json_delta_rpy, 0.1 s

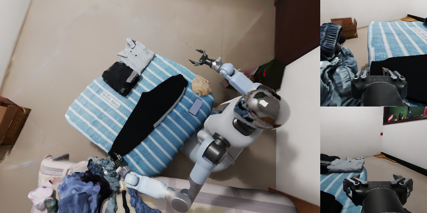R 506 -318 161, 96 12 -25, 13 -99 0, 103. L 441 677 20, 80 4 -60, 5 -100 -1, 39. Camera 238 373 1414, 13 -16 -98, -74 -67 1

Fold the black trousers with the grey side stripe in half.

{"left": {"position": {"x": -0.4, "y": 0.1, "z": -0.3}, "rotation": {"roll": 0.1, "pitch": 0.0, "yaw": 0.0}, "grip": 0.00}}
